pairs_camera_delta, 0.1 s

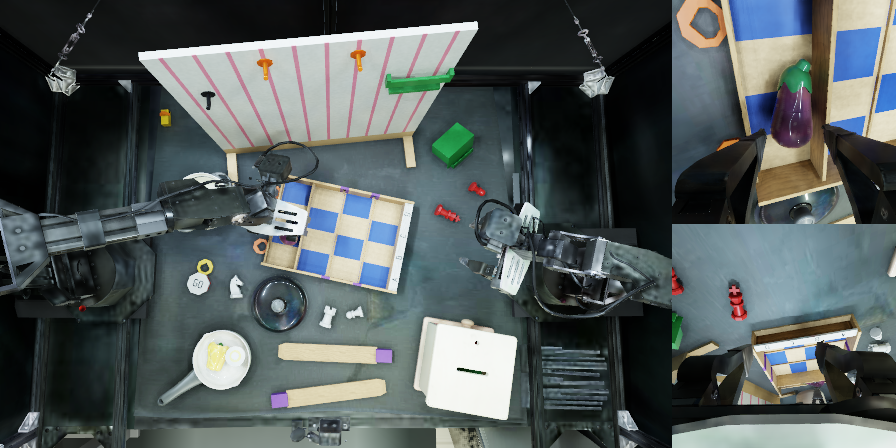R 254 37 726, -55 -6 83, -37 91 -18, 59. L -103 10 801, 23 15 96, 95 18 -25, 41. Camera 855, 1 -11 -99

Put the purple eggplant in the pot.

R: position x=+0 y=+0 z=+0 | L: position x=+1 y=+1 z=+6 rotation rx=-0.1 ry=+0.7 rz=+0.3 grip=+1
